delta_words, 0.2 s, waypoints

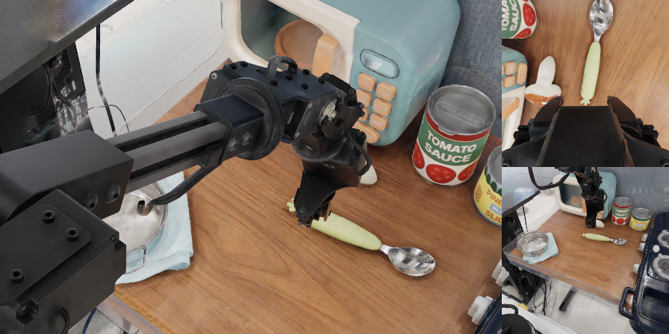R 65 505 371, 17 95 26, -33 30 -90, 45. Camera 603, 0 79 61, 100 0 0

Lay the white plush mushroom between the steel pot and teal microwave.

R right 19 down 8 away 27 tipaway 1 close 2
